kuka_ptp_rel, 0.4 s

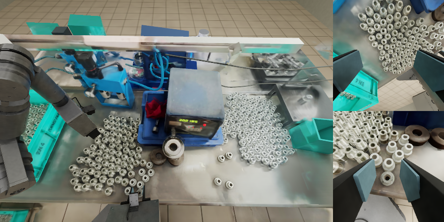R joints 131 -111 -10 55 8 -44 -121, 359 134 53, 46 52 -72, 76 -65 1, 36. L joints -121 -89 106 -110 -16 138 -25, 388 400 192, 0 -3 -100, -1 -100 3, 82. Camera 416 55 642, 40 35 -85, 67 -74 1

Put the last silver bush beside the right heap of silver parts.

R: PTP_REL {A1 0.74, A2 -0.62, A3 -4.18, A4 -3.82, A5 0.51, A6 3.65, A7 3.96}
R: GRIP(0.0)
